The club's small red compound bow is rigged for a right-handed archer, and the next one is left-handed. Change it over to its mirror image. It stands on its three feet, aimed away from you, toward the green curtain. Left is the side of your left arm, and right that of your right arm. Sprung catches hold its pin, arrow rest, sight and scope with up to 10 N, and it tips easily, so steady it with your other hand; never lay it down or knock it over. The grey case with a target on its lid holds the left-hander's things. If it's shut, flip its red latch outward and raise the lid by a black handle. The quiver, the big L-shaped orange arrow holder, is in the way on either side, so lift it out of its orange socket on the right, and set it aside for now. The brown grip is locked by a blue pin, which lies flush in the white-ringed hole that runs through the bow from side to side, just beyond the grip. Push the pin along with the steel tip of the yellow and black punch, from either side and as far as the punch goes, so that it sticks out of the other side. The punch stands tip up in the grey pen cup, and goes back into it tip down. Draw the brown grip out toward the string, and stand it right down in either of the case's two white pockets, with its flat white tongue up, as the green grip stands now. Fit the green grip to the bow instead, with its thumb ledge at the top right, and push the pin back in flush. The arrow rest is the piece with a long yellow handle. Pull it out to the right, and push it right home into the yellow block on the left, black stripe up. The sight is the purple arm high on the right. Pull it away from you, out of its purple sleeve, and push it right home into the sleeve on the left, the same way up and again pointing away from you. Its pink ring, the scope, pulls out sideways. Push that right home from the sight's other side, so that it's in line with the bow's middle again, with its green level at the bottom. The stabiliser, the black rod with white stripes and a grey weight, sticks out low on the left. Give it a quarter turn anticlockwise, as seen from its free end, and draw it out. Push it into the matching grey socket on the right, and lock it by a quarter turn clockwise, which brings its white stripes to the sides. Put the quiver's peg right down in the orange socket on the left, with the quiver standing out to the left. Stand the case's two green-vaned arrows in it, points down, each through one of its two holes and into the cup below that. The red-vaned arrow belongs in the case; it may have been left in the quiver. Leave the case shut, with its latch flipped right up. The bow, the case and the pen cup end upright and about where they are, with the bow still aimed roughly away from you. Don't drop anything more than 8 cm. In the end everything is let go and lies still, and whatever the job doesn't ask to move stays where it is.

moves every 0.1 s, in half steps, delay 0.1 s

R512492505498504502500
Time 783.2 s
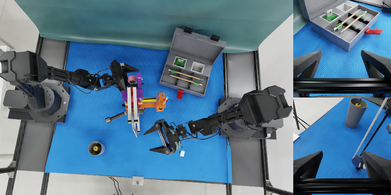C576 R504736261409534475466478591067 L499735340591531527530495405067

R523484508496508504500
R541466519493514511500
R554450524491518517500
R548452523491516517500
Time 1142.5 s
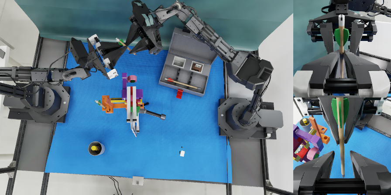C576 R486669339426555463453497588026 L487660341588493547547505412005

R502498498
R504500502
R508496503
R508494505
R510492503 L498500494500508506495
R513490507 L495502488499514510495
R513486509 L491502483499524514495
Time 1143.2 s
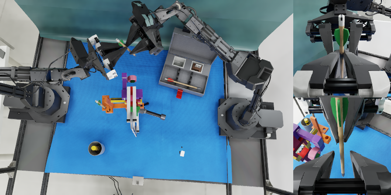C576 R487669339426556462453498588026 L487660340590495544544506410005

R515484511 L486502479499530516495
R515482511 L482504473501536518495
R515480511 L480504467499538518495
R515478509 L478508468499540516495
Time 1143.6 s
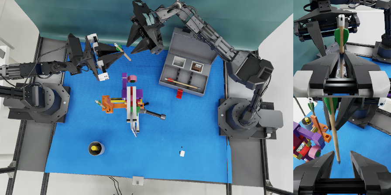C576 R488670339427556461453499588026 L485660335597504525525510404005

R515474509 L476510470499540518495
R515474509 L472512476497538518495
R517472509 L468510480497538516495
R515472509 L466510476499540512495
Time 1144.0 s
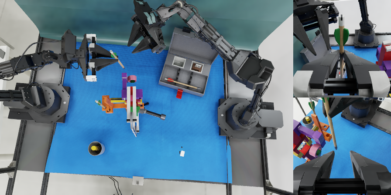C576 R489669340427556461453499588026 L480662329599515501499513401005

R515472509 L468512470499540510495
R515472509 L469512458496542506495
R517470511504502504500 L470512450496542504495
R517468511504502504500 L470514446494542504495
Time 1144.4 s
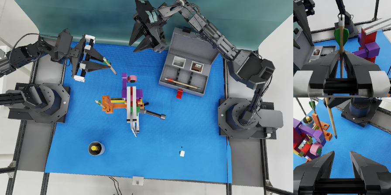C576 R490669340427556461452500588026 L474665322595522477474514405005

R515470511504502504500 L470518444494542506495
R515472511504502504500 L470520444494542506495
R515474509 L472520448492538507495
R513474509 L481518465492528505495
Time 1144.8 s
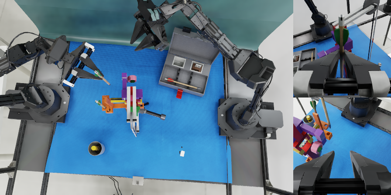C576 R491667341427557461452499588026 L468667311585525454450514415005

R513474509504504504500 L486518473490522505495
R511474509502504504500 L488520479490520505495
R513474507 L489520481490518505495
R511478507 L491520487490514505495
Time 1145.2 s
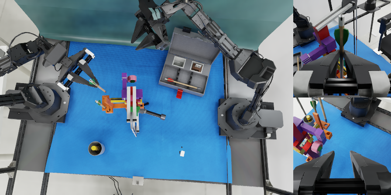C576 R492667342427557461452499588026 L465668305577526441437513423005

R511476507 L493516488490510505495
R508478505 L498514494490508505495
R511478507 L502516498492504505495
R511476507 L502522500492502505495
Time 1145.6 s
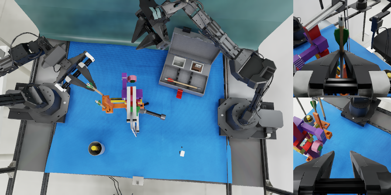C576 R492666342427557461452499588026 L463670303573526436432512427005

R511476507 L504526500492502503495
R509476507 L504524502492502503495
R508476505 L504516502490500503495
R508476505 L506510502490500505495
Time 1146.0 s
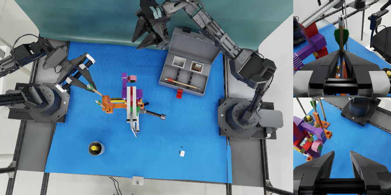C576 R493666342427557461452499588026 L462672302572526435431512428005

R508478505 L506508504490500503495
R506484506 L506508504492500503495
R504490502 L504508504492500503495
R502496500 L504506504494500502495
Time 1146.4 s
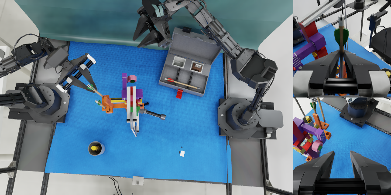C576 R494664343426556463453497588026 L462673302571526435431510428005

L502504502
hold
hold
hold
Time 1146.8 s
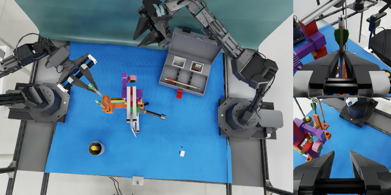C576 R494663343426556463453497588026 L463673303571525434431508428005

hold
L500504500
L500506500
L500508500
L500508502500498498495
L500512502
L502514502
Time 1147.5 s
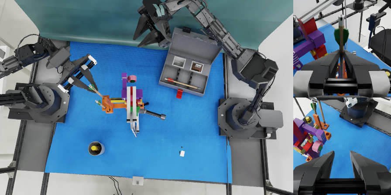C576 R494663343426556463453497588026 L463675302571525434431508428005

L500512500
L500514500
L502514500
L502514500
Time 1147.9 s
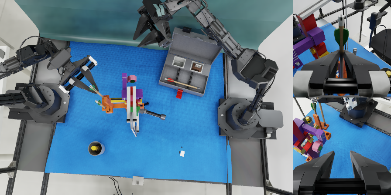C576 R494663343426556463453497588026 L463677303572524435431509428005

L500514500
L500516500
L502516500
L502518502
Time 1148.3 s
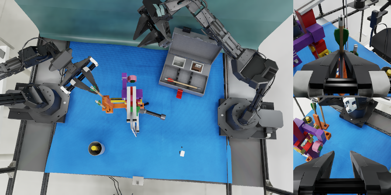C576 R494663343426556463453497588026 L463680303572524435431509428005

L502518500
L500512500
L500512500
L500514500
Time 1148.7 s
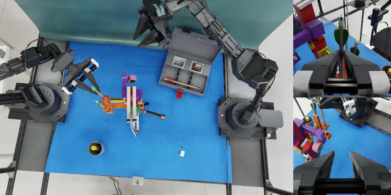C576 R494663343426556463453497588026 L463682303572524435431509428005

L502516500
L502516502
L500518500
L500512500
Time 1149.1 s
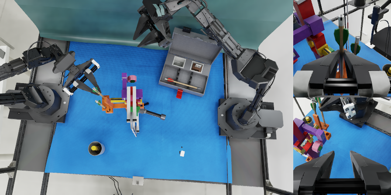C576 R494663343426556463453497588026 L463685303572524435431509428005

L500512500
L500514500
L500516500
L502516502
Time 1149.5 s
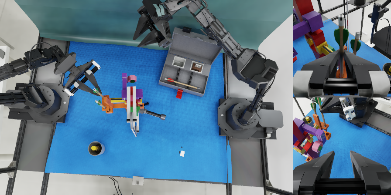C576 R494663343426556463453497588026 L463687303572524435431509428005

L502518502
L500512500
L500512500
L500514500
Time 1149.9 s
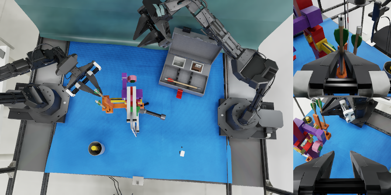C576 R494663343426556463453497588026 L464690303572524435431509428005

L500516502
L500518500
L500518500
L500512500
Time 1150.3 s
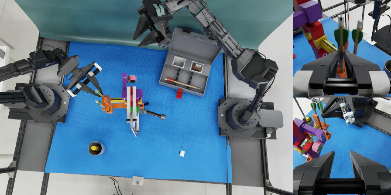C576 R494663343426556463453497588026 L464692303572524435431509428005

L500512500
L500514500
L500516500
L500516500
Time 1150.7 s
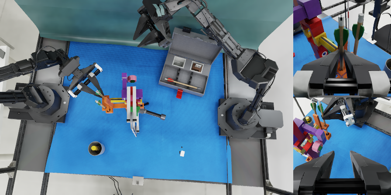C576 R494663343426556463453497588026 L464695304572524435431509428005

L500518500
L500512500
L500508500
L500500500
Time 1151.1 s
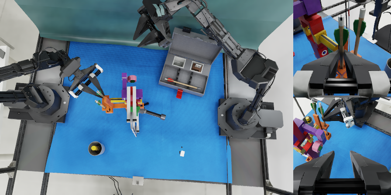C576 R494663343426556463453497588026 L464696304572523435432509428005

L500500500500500500495
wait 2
R515506507506496496500 L500502500500500500519
R531514512510492493500 L500500500500500500519
R554524522517488489500 L498502500500500500514
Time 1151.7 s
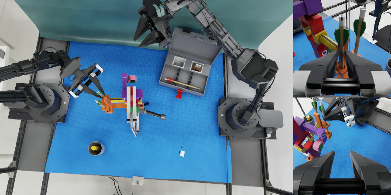C576 R495664343427557462452497588026 L464696304572523435432509427015

R568530531521486484500
R568530529521486484500
R570534529519484483500
R572534529521484482500
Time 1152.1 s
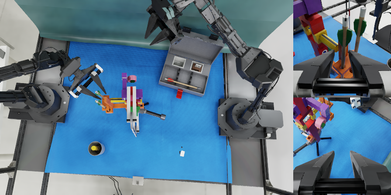C576 R506669347435567464444491583026 L464697304572523435432509427023

R572536529519484481500
R574538529521484480526 L496498502
R576540529521484480526 L490496507
R574538529519484481515 L489494509
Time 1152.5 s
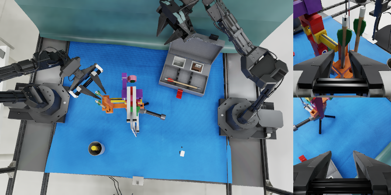C576 R518674351446578467435487575043 L464696304572523435432508427023

R574538531519484481500 L483494513
R574540531519484481500 L479490516
R574538531519484481500 L477490518
R574538531521484480500 L477490516
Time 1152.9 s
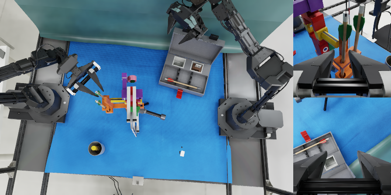C576 R531680356458586473426485566051 L461696307572523435432509427023

R576540531521484480500 L477490514
R574540531519486481500 L479490512
R577540533519486481500 L477492512
R577542533518484479500 L477492512
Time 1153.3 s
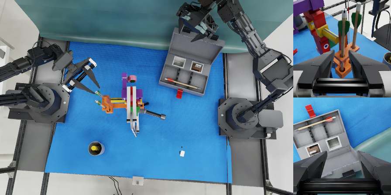C576 R543685361469593481419485556051 L458695310572523435432509427023

R576540531518486479500 L477492512
R576540531518486479500 L475492512
R578540530520484478500 L471492510
R576540531518484479500 L471494512
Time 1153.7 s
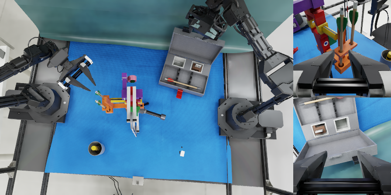C576 R556691365481598491412487546051 L453694312572523435432509427023

R572540531517486481500 L469494512
R566538529515488481500 L469494510
R558534524513488483500 L473496508
R550530520511490485500 L476496506
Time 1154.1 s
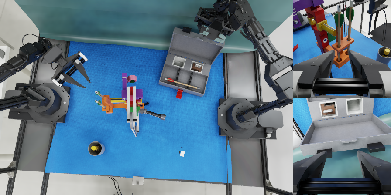C576 R567695370490600501408491537051 L448693315573523435432508427023

R537524515507492487500 L482496505
R531522514505494490500 L486496503
R527520512503494492500 L488498503
R525520510503496492500 L490498501
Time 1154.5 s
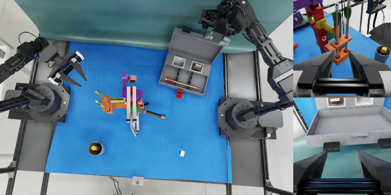C576 R573698372495600507406493532051 L446692316572523435432508427023

R523520510501496492500 L490498503
R523520510501496492500 L490498503
R523520508501496492500 L490498503
R523518508501496490500 L492498503
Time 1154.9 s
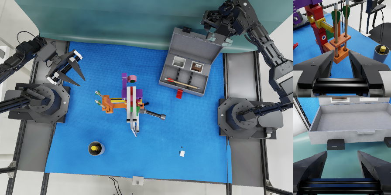C576 R576699373497599510405494530051 L444692316572523435432508427023

R517516507501496492500 L496498502
R510514505500498494500
R506512506
R506512504
